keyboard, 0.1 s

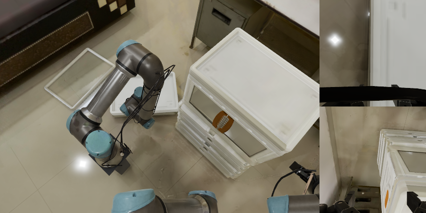R 488 735 83, 33 87 36, -74 0 67, 87. L -121 1444 642, -1 99 10, -8 -11 99, 50. Camera 1572, 0 91 41, 100 0 0

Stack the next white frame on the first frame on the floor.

L> x1
